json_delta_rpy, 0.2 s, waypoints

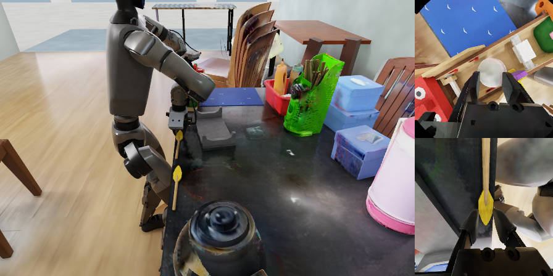R 102 -88 15, -3 2 -100, -91 41 4, 25. L 287 279 93, 26 -40 -88, -83 -56 1, 34. Camera -124 -886 519, 33 78 -54, 92 -39 0

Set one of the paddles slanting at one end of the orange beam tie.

{"right": {"position": {"x": 0.1, "y": -2.2, "z": -1.2}, "rotation": {"roll": -0.3, "pitch": -0.5, "yaw": -0.1}, "grip": 0.00}, "left": {"position": {"x": -1.9, "y": 1.3, "z": -1.2}, "rotation": {"roll": 0.2, "pitch": 0.3, "yaw": 0.2}, "grip": 0.00}}
